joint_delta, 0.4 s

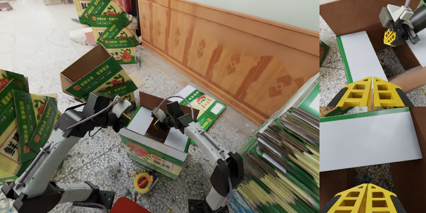R joints 33 102 93 -40 -23 -23, 364 2 414, 29 66 -69, 91 -42 -2, 0. L joints -26 78 101 -68 11 10, 290 133 550, 55 -47 -69, -65 -76 1, 0. Camera -60 -41 1053, 66 4 -75, 8 -100 2

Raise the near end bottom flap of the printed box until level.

R496541489545444445500
